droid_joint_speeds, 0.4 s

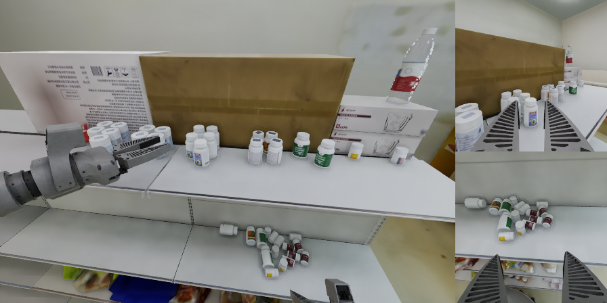R joints -100 0 6 -135 2 -44 5, 352 -258 130, 67 1 -74, -1 -100 -2, 119. L joints 77 37 -45 -137 -56 35 -42, 489 204 628, 70 -72 -3, -72 -70 0, 50. Base. Camera 59 24 855, 87 0 -50, 0 -100 0

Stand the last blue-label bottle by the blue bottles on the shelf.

done
